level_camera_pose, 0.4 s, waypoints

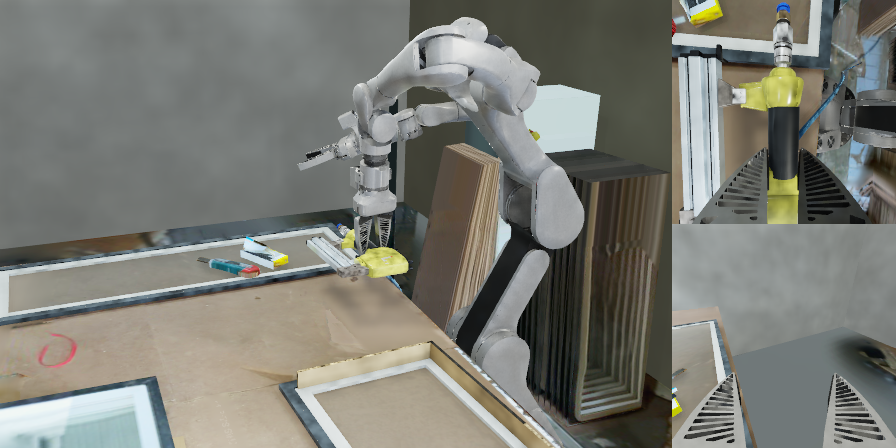R -94 620 2267, -92 38 13, 14 0 99, 119. L 89 711 1748, -1 100 9, 90 -3 43, 40. Camera 828, 0 34 94, 100 0 0
R477655817408538513514500599119 L522678687499600509590497543040

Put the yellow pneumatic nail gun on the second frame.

L508679726500600510591496540000
